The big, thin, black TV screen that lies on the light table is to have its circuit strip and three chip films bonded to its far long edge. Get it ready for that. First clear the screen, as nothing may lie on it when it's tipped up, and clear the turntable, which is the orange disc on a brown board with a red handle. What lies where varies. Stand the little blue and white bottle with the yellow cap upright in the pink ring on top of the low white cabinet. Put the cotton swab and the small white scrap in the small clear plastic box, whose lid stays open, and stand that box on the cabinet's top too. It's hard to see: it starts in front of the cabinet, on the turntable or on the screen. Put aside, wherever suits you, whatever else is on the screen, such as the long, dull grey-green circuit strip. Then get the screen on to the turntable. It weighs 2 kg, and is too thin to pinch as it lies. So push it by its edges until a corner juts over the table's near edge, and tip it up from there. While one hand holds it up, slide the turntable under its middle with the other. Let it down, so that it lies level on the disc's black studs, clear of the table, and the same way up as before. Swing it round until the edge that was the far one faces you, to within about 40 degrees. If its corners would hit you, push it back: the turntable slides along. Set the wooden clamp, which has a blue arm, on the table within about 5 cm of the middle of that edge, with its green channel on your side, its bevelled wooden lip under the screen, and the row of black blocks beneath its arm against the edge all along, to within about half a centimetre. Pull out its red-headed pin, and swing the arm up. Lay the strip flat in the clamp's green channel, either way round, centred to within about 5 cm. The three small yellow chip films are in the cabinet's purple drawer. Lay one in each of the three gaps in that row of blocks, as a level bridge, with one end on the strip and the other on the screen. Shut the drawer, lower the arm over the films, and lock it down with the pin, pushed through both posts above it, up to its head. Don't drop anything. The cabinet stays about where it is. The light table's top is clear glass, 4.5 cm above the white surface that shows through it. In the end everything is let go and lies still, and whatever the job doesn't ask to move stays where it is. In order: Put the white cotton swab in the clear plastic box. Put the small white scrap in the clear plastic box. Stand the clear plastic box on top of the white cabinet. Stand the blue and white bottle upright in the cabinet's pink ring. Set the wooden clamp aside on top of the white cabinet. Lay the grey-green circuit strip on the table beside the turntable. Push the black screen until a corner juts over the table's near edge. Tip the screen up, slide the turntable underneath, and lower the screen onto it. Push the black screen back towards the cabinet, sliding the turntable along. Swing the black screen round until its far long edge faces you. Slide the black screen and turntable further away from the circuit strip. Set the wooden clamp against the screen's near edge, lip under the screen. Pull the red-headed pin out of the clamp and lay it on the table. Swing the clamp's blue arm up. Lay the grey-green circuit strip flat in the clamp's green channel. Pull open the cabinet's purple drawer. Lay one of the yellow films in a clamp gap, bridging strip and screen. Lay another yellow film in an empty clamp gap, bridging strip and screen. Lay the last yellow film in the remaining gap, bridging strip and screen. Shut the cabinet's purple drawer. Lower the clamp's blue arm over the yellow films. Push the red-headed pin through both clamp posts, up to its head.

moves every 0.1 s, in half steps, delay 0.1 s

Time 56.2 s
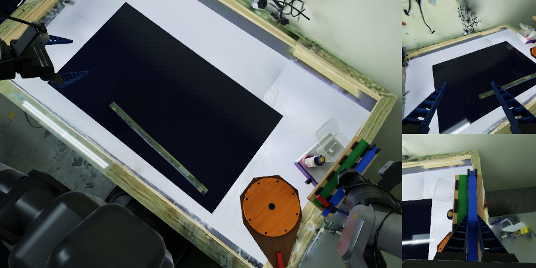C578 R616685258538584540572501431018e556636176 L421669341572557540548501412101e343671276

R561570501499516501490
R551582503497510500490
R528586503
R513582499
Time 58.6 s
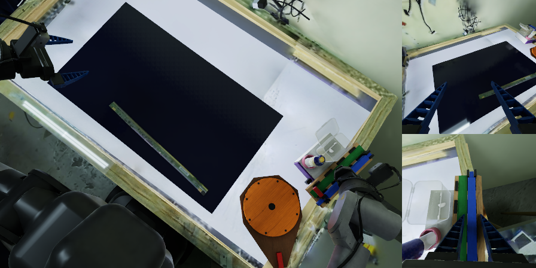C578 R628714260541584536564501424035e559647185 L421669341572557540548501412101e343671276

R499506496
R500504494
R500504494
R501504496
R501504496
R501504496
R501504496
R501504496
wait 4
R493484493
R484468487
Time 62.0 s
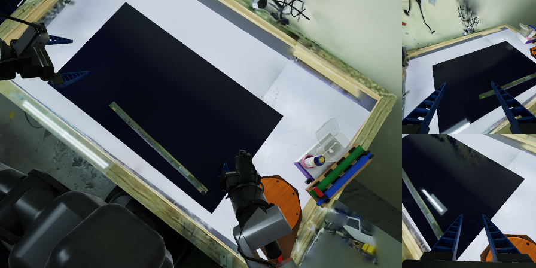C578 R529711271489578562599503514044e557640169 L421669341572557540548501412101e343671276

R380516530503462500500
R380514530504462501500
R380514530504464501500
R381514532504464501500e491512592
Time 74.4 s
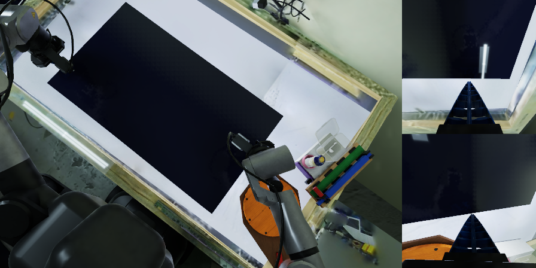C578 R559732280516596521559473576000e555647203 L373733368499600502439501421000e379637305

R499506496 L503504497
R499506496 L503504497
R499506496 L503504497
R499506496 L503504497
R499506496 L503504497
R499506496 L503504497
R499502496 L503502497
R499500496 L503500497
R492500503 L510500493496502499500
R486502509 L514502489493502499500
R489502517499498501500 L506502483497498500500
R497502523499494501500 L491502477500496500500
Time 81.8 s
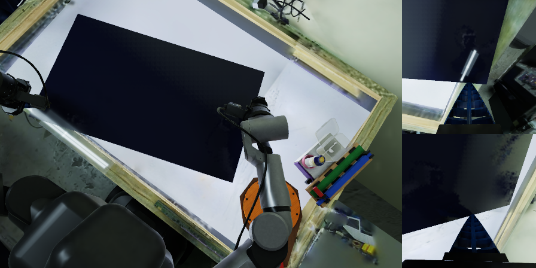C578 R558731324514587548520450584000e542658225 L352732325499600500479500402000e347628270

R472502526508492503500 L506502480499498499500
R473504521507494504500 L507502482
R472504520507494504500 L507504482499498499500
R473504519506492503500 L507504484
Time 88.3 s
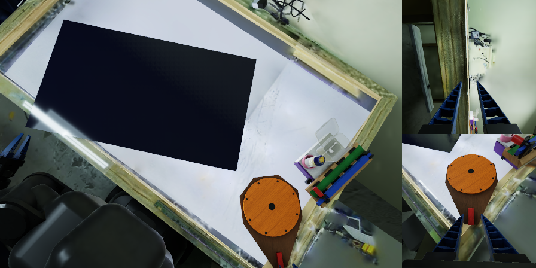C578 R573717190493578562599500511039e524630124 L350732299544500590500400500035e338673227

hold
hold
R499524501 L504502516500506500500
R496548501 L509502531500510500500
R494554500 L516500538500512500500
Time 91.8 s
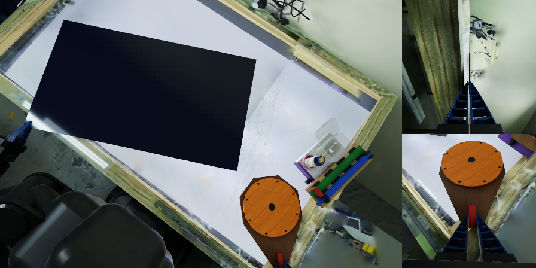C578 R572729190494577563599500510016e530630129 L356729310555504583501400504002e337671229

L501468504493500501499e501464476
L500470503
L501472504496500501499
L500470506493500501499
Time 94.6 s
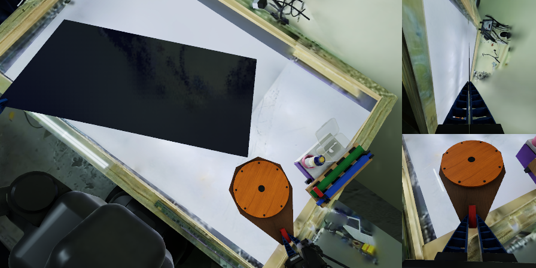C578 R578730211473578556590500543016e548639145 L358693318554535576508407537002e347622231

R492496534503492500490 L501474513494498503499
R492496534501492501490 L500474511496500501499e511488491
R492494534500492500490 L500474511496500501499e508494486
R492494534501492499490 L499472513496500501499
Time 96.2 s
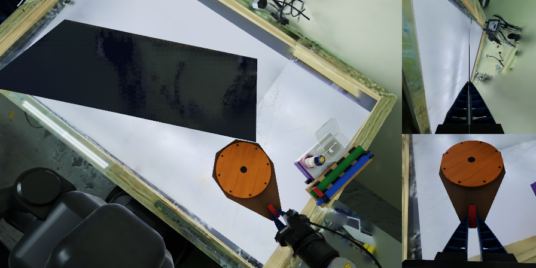C578 R569730231464578552582500557016e553644152 L360677326553550569511416553002e354613231

R480494528501496501490 L497472517497500503499
R480496528 L497472517497500503499
R480496528503496500490 L497476514497498503499e497504497
R480494526 L497476514496498501499e493510493
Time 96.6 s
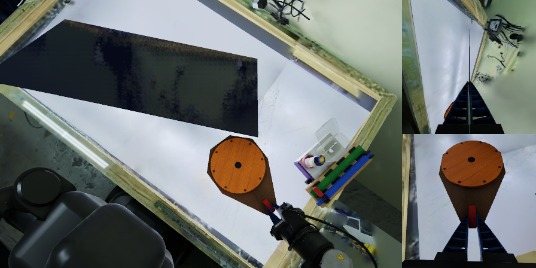C578 R565730235463578551581500559016e554645154 L360673328552553566512418556003e354612232

R478494526 L499474516
R478496526 L497474517499500501499
R478496526500498500490 L497476517496498501499
R478494526 L497474517497498503499e496506501
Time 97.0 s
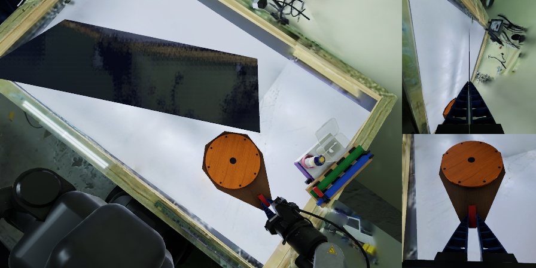C578 R561730239463578551580500559016e554645155 L361670331552556564513420559002e354613232

R478494526 L499476516497498503499e489512497
R478496526503496500490 L499472518499500501499
R485496518 L497478514
R485494518 L496488507
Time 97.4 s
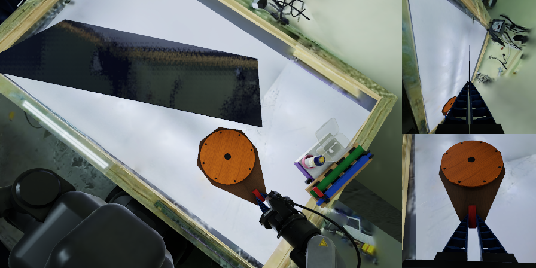C578 R557730243462578550579500561016e555645156 L362666333552559562514423562002e353613234

R482494521 L494492503e489516486
R478494526 L494492503e486520486
R478496526 L496488504
R476496524 L496488504
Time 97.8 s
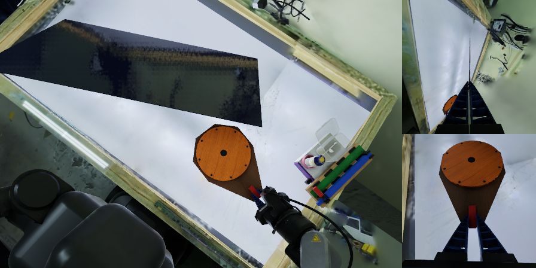C578 R553729247462578550579500561016e556646158 L361666333552560561514423563003e352615233

R476496524 L494490506
R476496524 L494490506
R483494517 L494490506e491514489
R483494517 L496490504e491516489
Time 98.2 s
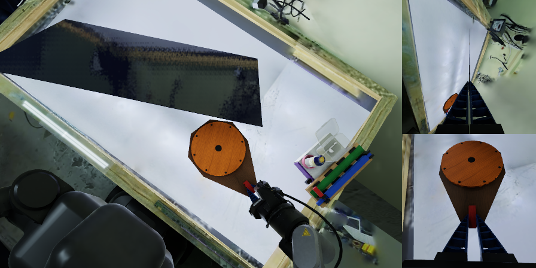C578 R549729251462578550579500561016e556646159 L362666333552560561514423563003e351615233

R482496521 L496490504
R476496524 L496490504
R477496523 L496492504
R476496521500498500490 L496492504
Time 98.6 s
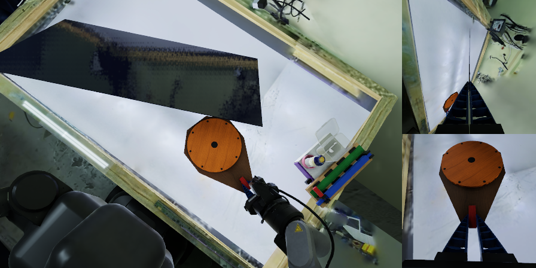C578 R545729254462578550579500561016e557647161 L362666333552560561514423563003e350617232

R475496523 L496492504
R475496523 L496492504
R483496517 L496492504
R485496516 L494492503
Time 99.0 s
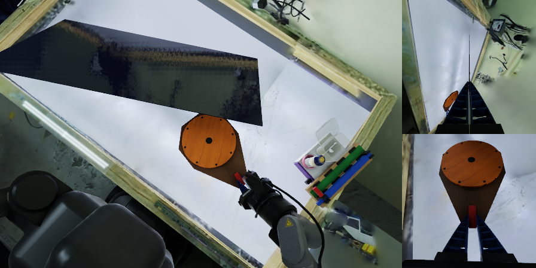C578 R540729258461578549579500562016e558647164 L362666334552559562514423562003e350617232

R480496520 L494494503
R475496523 L494496503e494510494
R475496523 L496496501e494510494
R476496521 L496496501
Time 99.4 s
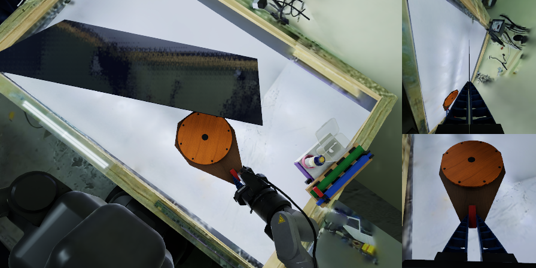C578 R537729261461578549579500561016e558648167 L361665334552559562514423562002e350618232

R475496520 L496496501
R475496520 L496498501
R482496516 L496498501
R482496516 L496498501
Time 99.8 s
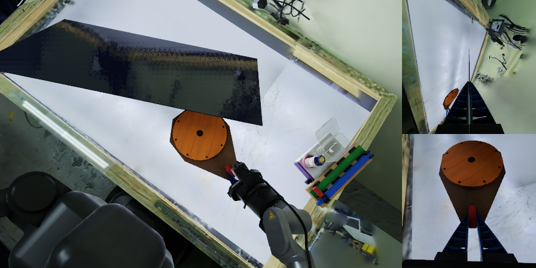C578 R532729265461578549579500562016e559648170 L361665334552559562514423562002e349618231

R479496518 L496498501
R475496520503502500490 L496498501
R476496521 L496498501
R476496521
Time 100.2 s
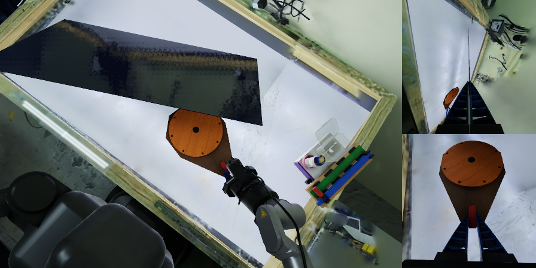C578 R528729268462578550580500561016e559648173 L361665334552559562514422562002e349618231

R475494523
R473494521
R482494516
R483496514
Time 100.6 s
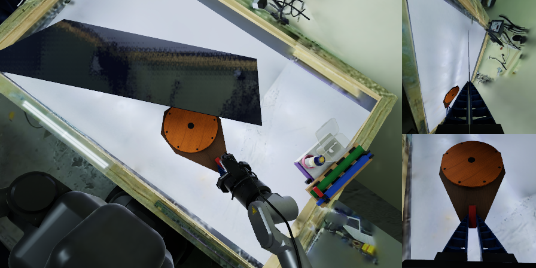C578 R523729271462578550580500561016e559648177 L361665334551559563514422562002e349618231

R479496518500502500490
R475496520
R475496520
R475496520503502500490
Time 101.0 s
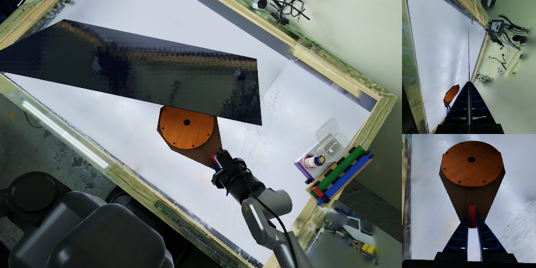C578 R520729275462578550580500560016e559648180 L361665334551559563514422562002e349618231

R472496520
R472494520
R482494516
R482494516500500500490
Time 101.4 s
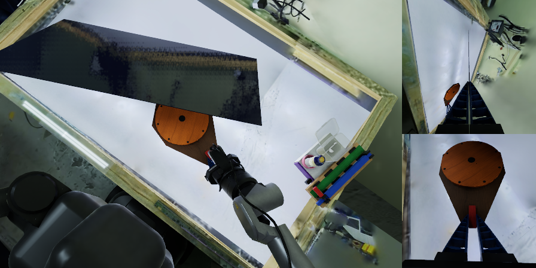C578 R515729278463578551581500559016e559648185 L361665334551559563514422562002e349618231

R479496518
R475496520501502499490
R476496519
R473496519
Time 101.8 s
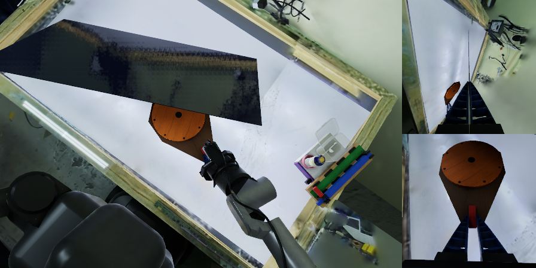C578 R511729281464578551582500557016e558647189 L361665334551559563514422562002e349618231

R475496520
R475494520501500501490
R485494516
R483496517
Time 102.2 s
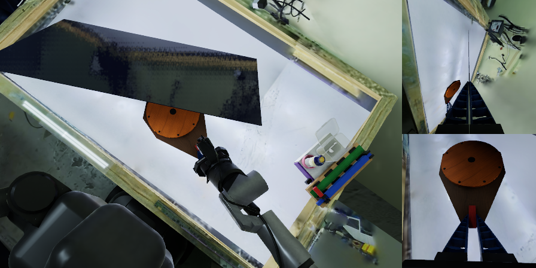C578 R506729284464578551582500558016e557647194 L361665334551559563514422562002e349618231

R480496520503502500490
R475496520
R473494519500502500490
R472494520
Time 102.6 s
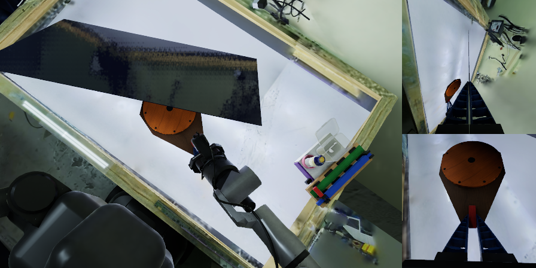C578 R502729287465578552583500556016e556648198 L361665334551559563514422562002e349618231

R475494520
R476496521
R483496517
R482494516503502500490
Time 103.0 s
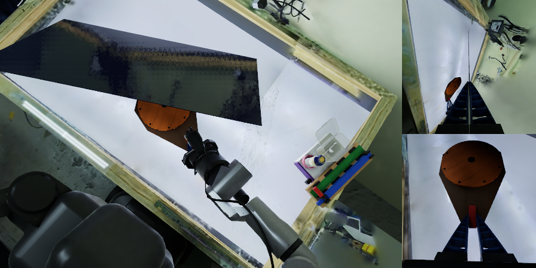C578 R497729290465578552583500556016e555648204 L361665334551559563514422562002e349618231

R480494517
R473494519
R473494521500502500490
R476494521
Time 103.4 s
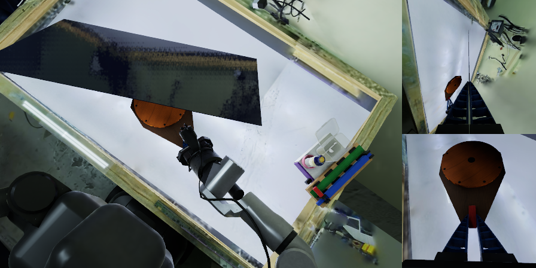C578 R493729293466578553584500555016e553649208 L361665334551559563514422562002e349618231

R476494521
R477496520
R482494516
R485494516503502500490
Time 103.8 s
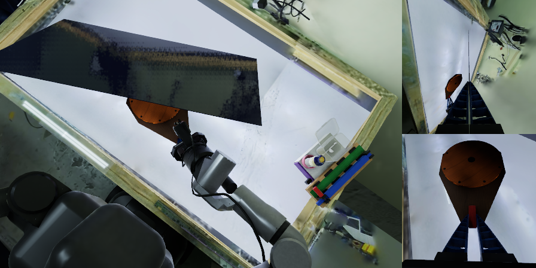C578 R488729296466578552584500554016e551650213 L361665334551559563514422562002e349618231

R485494516
R483496514
R486496514
R487496513
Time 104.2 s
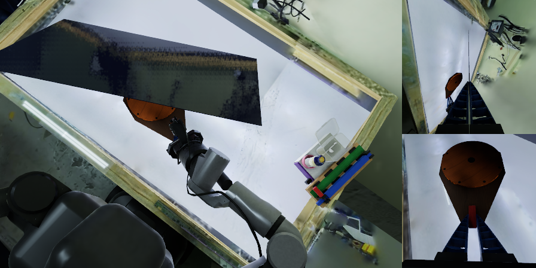C578 R485729299466578553585500553016e549651216 L361665334551559563514422562002e349618231

R489494511
R490494510
R492494511
R492494511500502500490
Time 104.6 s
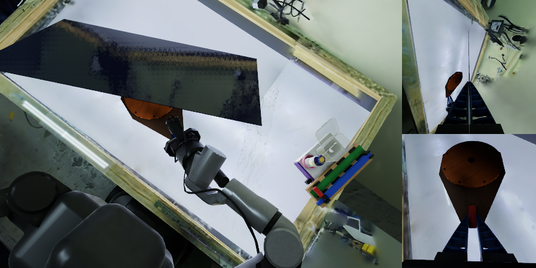C578 R483729300466578553585500553016e548651218 L361665334551559563514422562002e349618231

R490494510
R492496509
R493496510
R493496510
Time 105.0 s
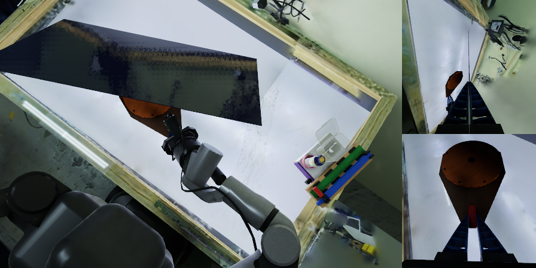C578 R481729301467578553585500553016e546651219 L361665334551559563514422562002e349618231

R492494509
R492494509
R490494510
R492494511503502500490
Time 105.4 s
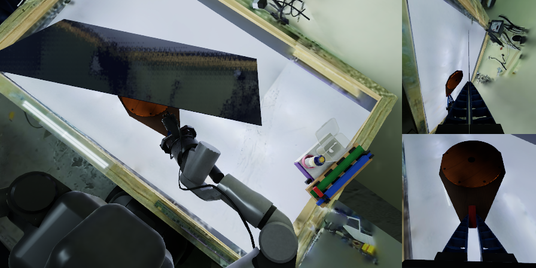C578 R480729302467578553585500553016e545652221 L361665334551559563514422562002e349618231

R494494509
R496496504
R497496503
R497496503e497490503
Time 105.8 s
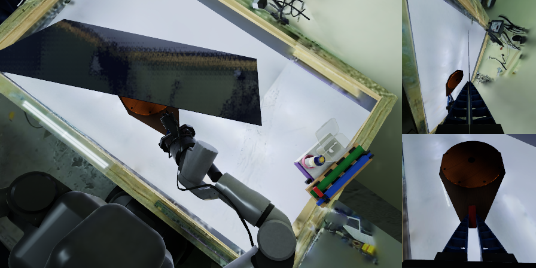C578 R479729303468578554585500552016e545652222 L361665334551559563513422562002e349618231

R497496503e497490503
R497494503
R499494501
R499496501
